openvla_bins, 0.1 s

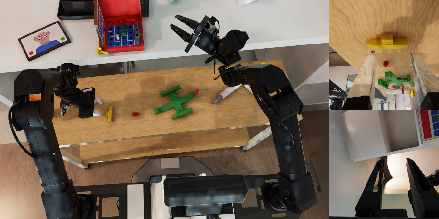R 37 -267 700, -85 -53 -5, -39 56 73, 31. L -259 -1 908, 37 34 86, -1 -93 37, 42. Camera 705, 0 -38 -93

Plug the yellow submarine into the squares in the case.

128 128 128 128 128 128 81 131 131 134 129 127 125 107
